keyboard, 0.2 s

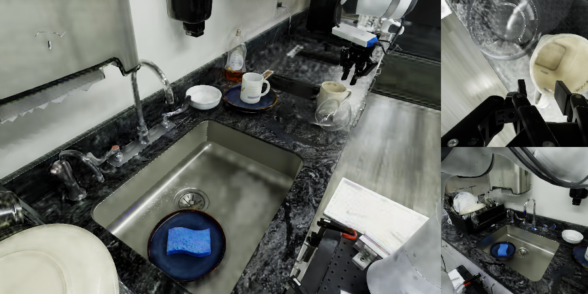R 478 395 857, -1 100 -1, -42 0 91, 37. Camera 693, 3 65 76, 100 -5 0

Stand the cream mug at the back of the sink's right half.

> a2 f12 s3 q7
